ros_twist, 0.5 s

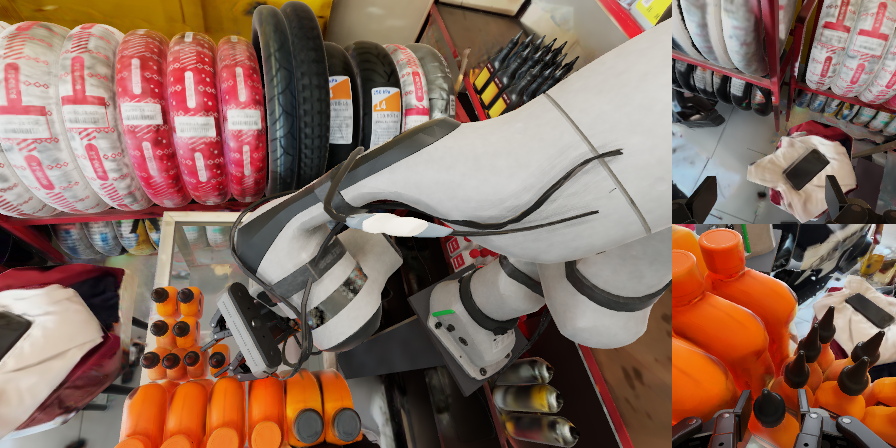R 134 39 283, -3 72 -69, 99 11 7, 42. L 347 548 569, 46 -2 -89, 1 -100 3, 90. Camera 57 6 876, 33 -40 -86, -46 -86 23

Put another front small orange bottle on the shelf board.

right_twist: {linear: {x: 0.000, y: 0.000, z: 0.001}, angular: {x: 0.00, y: 0.00, z: 0.00}}
right_gripper: {position: 0.000}
left_twist: {linear: {x: 0.000, y: 0.000, z: 0.000}, angular: {x: 0.00, y: 0.00, z: 0.00}}
left_gripper: {position: 0.090}
